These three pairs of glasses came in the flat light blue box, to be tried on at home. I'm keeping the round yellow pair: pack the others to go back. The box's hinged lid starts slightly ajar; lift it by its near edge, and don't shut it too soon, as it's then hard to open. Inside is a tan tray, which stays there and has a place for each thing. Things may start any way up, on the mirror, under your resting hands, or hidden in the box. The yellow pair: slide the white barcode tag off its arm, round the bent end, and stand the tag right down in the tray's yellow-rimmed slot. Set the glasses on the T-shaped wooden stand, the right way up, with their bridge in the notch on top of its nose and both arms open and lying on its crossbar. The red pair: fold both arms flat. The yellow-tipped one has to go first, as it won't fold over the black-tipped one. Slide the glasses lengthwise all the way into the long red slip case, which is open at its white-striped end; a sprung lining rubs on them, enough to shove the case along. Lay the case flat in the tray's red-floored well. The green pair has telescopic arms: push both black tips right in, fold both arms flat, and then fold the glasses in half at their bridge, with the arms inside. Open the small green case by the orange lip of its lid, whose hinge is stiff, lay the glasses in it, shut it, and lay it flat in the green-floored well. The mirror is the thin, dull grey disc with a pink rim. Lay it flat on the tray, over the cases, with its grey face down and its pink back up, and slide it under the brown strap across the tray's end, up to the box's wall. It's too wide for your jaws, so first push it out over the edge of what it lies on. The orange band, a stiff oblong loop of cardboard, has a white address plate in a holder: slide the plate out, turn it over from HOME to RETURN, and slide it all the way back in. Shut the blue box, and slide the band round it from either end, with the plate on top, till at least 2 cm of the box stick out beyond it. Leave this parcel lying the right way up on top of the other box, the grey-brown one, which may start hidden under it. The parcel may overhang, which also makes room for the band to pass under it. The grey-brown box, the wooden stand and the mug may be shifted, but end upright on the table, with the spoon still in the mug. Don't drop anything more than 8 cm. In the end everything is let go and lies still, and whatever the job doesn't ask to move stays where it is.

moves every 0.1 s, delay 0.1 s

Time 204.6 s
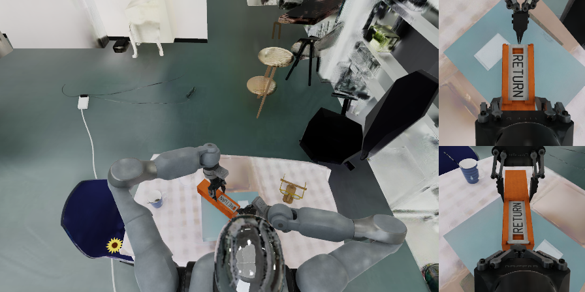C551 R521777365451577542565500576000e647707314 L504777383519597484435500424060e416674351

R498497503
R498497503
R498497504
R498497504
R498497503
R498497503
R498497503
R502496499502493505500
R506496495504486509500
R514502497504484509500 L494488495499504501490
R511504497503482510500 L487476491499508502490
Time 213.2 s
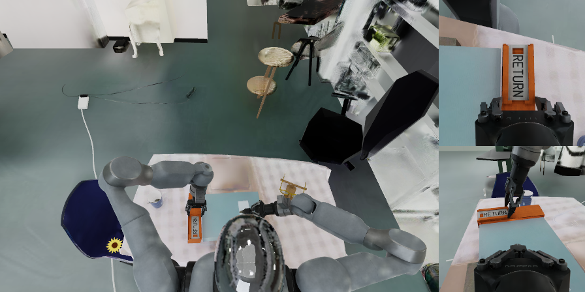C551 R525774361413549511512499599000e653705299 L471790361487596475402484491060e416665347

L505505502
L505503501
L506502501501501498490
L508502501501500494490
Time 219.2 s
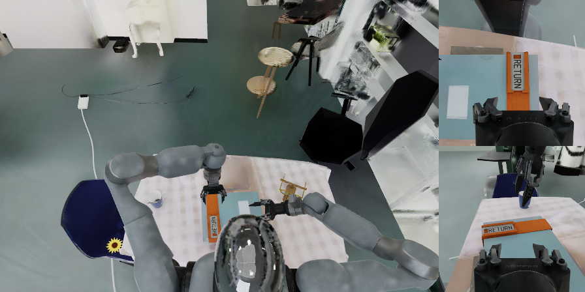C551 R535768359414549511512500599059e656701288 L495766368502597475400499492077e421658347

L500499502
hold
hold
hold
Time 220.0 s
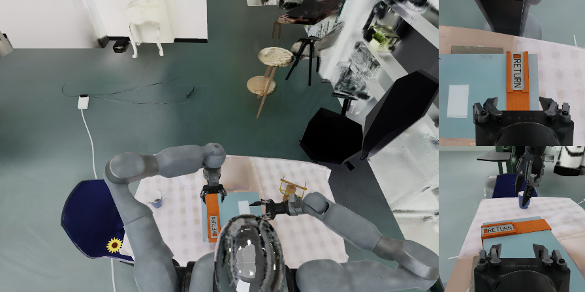C551 R535768359414549511512499599059e656701288 L494766369502597476400500491077e421657347

hold
hold
hold
hold
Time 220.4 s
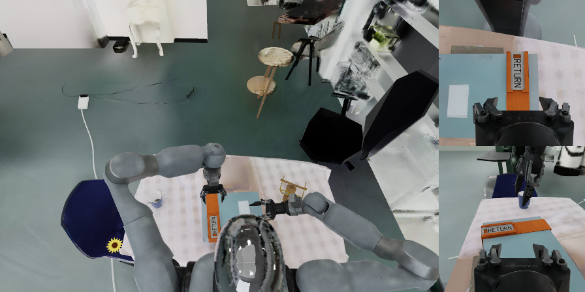C551 R535768359414549511512499599059e656701288 L494766369502597476400500491077e421657347

hold
hold
hold
hold
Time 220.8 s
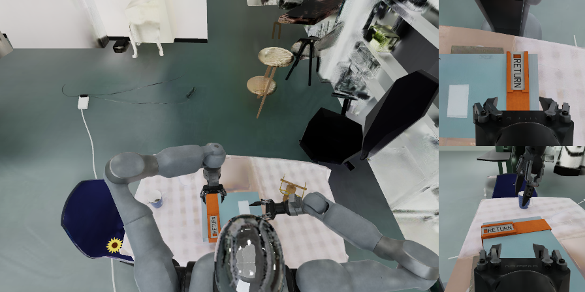C551 R535768359414549511512499599059e656701288 L494766369502597476400500491077e421657347

done
